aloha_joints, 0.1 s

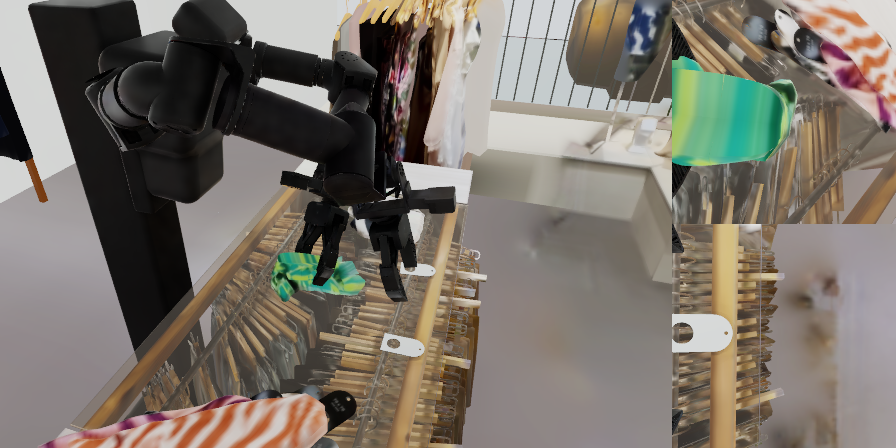R joints 58 -145 -43 -83 -156 36 -35, 571 -223 152, 30 0 -95, 0 -100 0, 103. L joints 95 166 83 -99 35 30 -36, 361 -211 119, -9 -61 -79, -83 49 -28, 61. Camera 660 -958 759, -26 81 -53, 95 30 0
[1.662, 2.894, 1.448, -1.720, 0.612, 0.524, -0.622, 0.59, 1.010, -2.531, -0.755, -1.444, -2.728, 0.633, -0.619, 1.00]

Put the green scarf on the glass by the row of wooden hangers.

[1.675, 2.912, 1.453, -1.709, 0.620, 0.522, -0.610, 0.21, 1.010, -2.531, -0.755, -1.444, -2.728, 0.633, -0.619, 1.00]
